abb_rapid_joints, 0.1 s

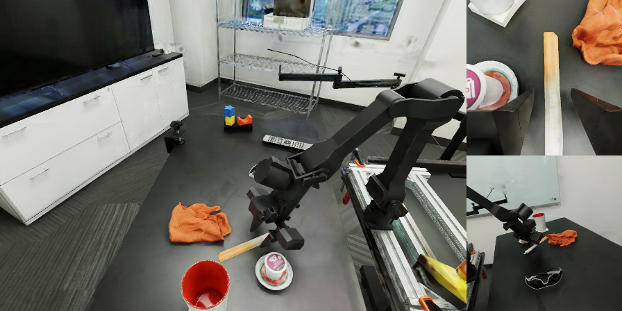R joints 10 90 40 -9 -10 -16, 334 91 27, 46 26 -85, 49 -87 0, 48. Camera 366 475 581, 7 -79 -61, -100 -9 0
MoveAbsJ [10.2,90.2,39.7,-8.7,-10.1,-16.3], vmax, fine, tool0;
g_MoveTo 48.0;

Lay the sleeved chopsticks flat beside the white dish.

MoveAbsJ [9.8,88.2,40.5,-11.5,-10.5,-16.7], vmax, fine, tool0;
g_MoveTo 70.4;
